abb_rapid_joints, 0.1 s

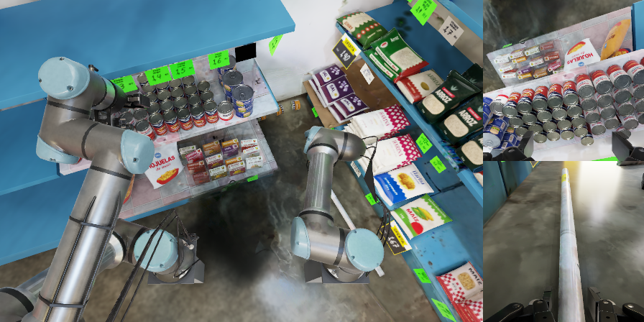R joints 75 11 49 -107 -118 -26, 511 -429 20, -70 -31 -65, -40 92 0, 44. L joints 73 -127 112 -102 -82 -16, 367 375 932, 47 1 -88, -3 100 0, 88. Camera -148 40 1589, 45 1 -89, 0 -100 -2
T_ROB_R: MoveAbsJ [75.4,11.5,48.7,-107.1,-118.3,-26.5], vmax, fine, tool0;
T_ROB_R: g_MoveTo 44.3;
T_ROB_L: MoveAbsJ [73.2,-127.2,112.5,-102.3,-81.5,-16.0], vmax, fine, tool0;
T_ROB_L: g_MoveTo 87.6;

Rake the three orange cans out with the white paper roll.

T_ROB_R: MoveAbsJ [75.3,11.2,49.5,-107.7,-118.4,-26.5], vmax, fine, tool0;
T_ROB_R: g_MoveTo 3.2;
